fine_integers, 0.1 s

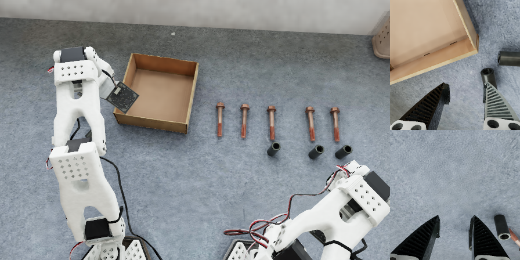R 113 -249 74, 18 -25 -95, 70 72 -5, 21. L 275 178 67, 20 4 -98, -85 51 -15, 31. Camera -6 -1 562, 41 -1 -91, 3 -100 2
11346,-24876,7441,10675,26628,-2354,2099,27515,17829,6732,-14624,25585,-973,3073

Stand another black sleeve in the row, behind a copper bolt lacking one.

11358,-24861,7433,10659,26640,-2349,2214,25932,21123,5182,-17413,24680,-588,3122
